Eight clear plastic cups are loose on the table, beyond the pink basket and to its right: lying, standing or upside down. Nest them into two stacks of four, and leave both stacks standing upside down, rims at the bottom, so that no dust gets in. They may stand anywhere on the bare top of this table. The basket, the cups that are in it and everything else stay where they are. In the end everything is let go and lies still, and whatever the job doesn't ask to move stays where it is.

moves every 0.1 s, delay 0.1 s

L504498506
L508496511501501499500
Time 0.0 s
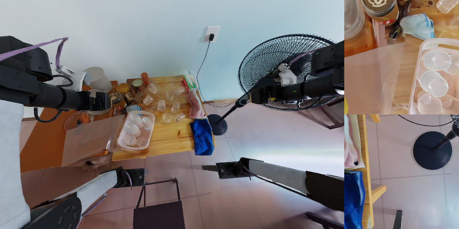C562 R599589315495590543600502508095 L423588304498589545600499507094

L520510523501503498500
L530523532501505497500
L542537539500506496500
L548545544498504494500
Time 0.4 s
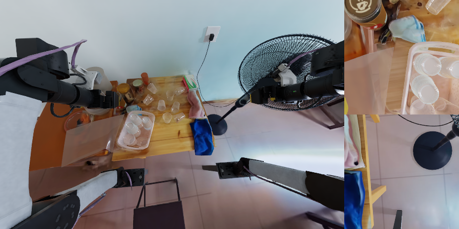C562 R599589315495590543600502508095 L431593310502590543600497500094

L551544548498501494500
L552542550498498493500
L553536552499495493492
L553533553500493493492
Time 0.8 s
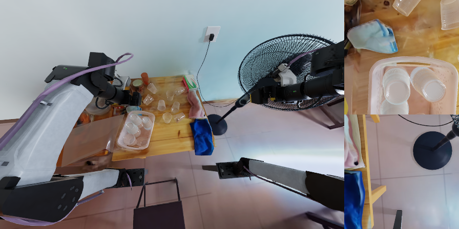C562 R599589315495590543600502508095 L449609322510593536599491494093

L554533553500491494492
L554531553500490494500
L554531553501491494495
L552533552501492495500
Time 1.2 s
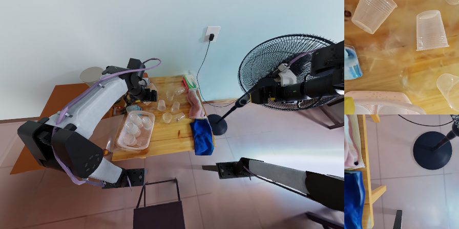C562 R599589315495590543600502508095 L467623336514594530599486498083

L539540538500492497500
L526546524498492498500
L512538512499493499500
L504529509500495499500
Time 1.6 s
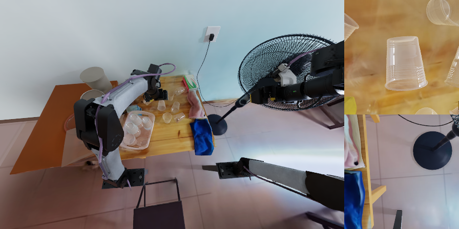C562 R599589315495590543600502508095 L480637346515595528599484503081

L501517507501497499500
L501509508502498499500
L501506506
L500507503
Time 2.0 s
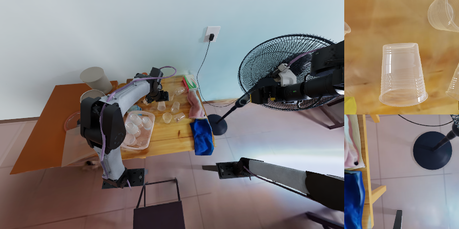C562 R599589315495590543600502508095 L481641348516594529598482505081

L499508501
L499508500
L499508500
L498508499
